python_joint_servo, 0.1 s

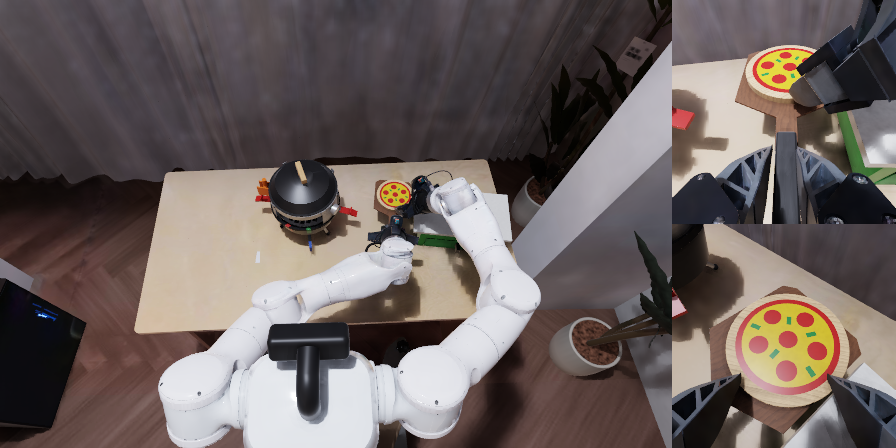R joints -23 -40 12 -59 51 29 38, 609 -279 114, 47 43 -77, 67 -74 0, 74. L joints 39 -109 -15 -56 -82 18 67, 518 -224 109, 75 -11 -65, -14 -99 0, 17. Camera -100 -43 1224, 50 -1 -87, -3 -100 -1
right.servo_j([-0.396, -0.702, 0.213, -1.033, 0.895, 0.514, 0.659])
right.gripper.move(0.074)
left.servo_j([0.675, -1.896, -0.259, -0.976, -1.423, 0.315, 1.175])
left.gripper.move(0.017)

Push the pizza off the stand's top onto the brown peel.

right.servo_j([-0.396, -0.703, 0.215, -1.031, 0.898, 0.515, 0.657])
left.servo_j([0.675, -1.896, -0.259, -0.977, -1.423, 0.315, 1.175])
left.gripper.move(0.000)
